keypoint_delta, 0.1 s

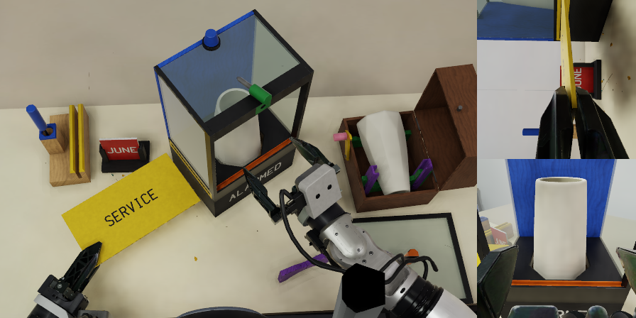R 60 714 352, -60 4 80, 80 -2 60, 79. L -194 792 237, 50 1 86, 1 100 -2, 3. Camera 875, 1 90 44, 100 -1 0

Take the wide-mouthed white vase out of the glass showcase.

R495499498495488497502494502 L497501512506493496506502495
